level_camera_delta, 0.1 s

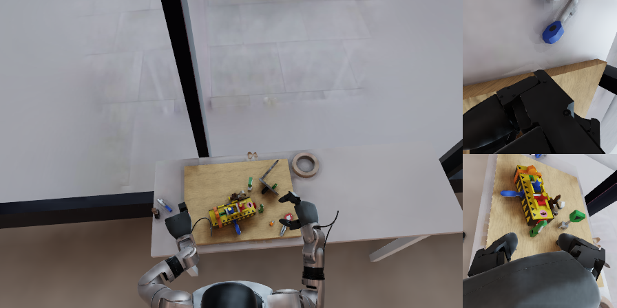R 149 1024 355, -76 59 28, -1 -43 90, 54, tips -14 43 129, -15 106 126, -47 34 57. L -197 1110 368, 13 80 59, -16 -57 81, 8, tips 21 70 117, 26 86 123, 51 33 44. Camera 1173, -2 87 49, 100 2 0

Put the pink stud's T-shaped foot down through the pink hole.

R500500500500500500506t500501500i500500500 L506500491497514516492t500499500i500501500
